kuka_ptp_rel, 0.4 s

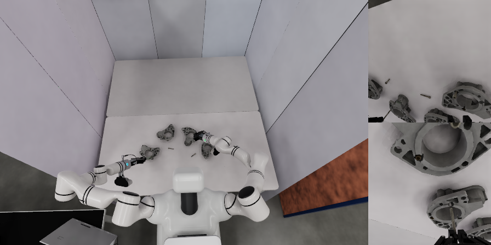R joints 46 97 -134 -63 -125 -28 5, 503 -69 100, 54 42 -73, -62 78 0, 8. L joints -21 -47 160 96 164 -13 274, 326 270 143, 47 -48 -74, 26 88 -40, 19. Camera -110 17 1386, 48 -1 -88, -3 -100 -1

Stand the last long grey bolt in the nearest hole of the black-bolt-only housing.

R: PTP_REL {A1 -0.47, A2 0.12, A3 -0.11, A4 0.27, A5 0.21, A6 0.50, A7 -0.64}
R: GRIP(0.0)
L: GRIP(19.8)
